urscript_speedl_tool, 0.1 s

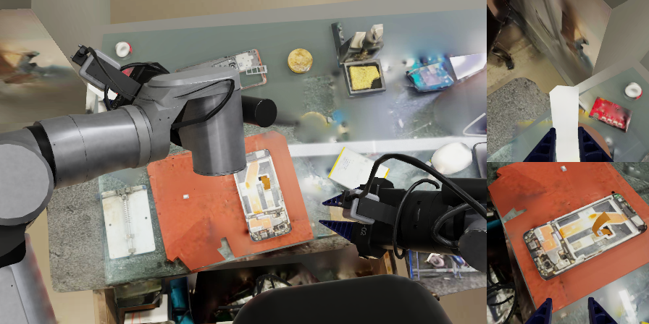R 134 999 145, -76 63 16, 20 -1 98, 28. L -203 902 312, -64 68 37, 49 -2 87, 19. Camera 1090, 0 97 22, 100 0 0

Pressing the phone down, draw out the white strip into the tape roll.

speedl(in_tool([0.000, 0.000, 0.000, 0.00, 0.00, 0.00]), a=5) # right
rq_move(187) # right
speedl(in_tool([0.017, 0.009, 0.008, -0.07, 0.13, 0.13]), a=5) # left
rq_move(255) # left
